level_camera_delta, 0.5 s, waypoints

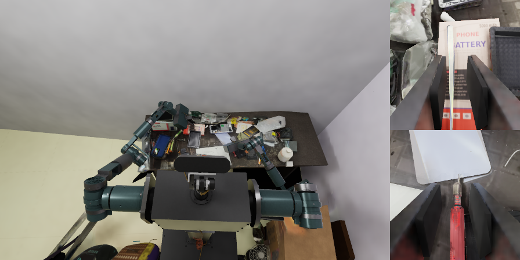R 225 1239 650, -17 85 50, 94 -1 33, 22. L -33 1211 800, 63 78 3, -8 11 -99, 16. Camera 1274, -1 85 53, 100 1 0

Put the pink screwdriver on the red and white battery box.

R500515499500500500499 L442440417495484509499
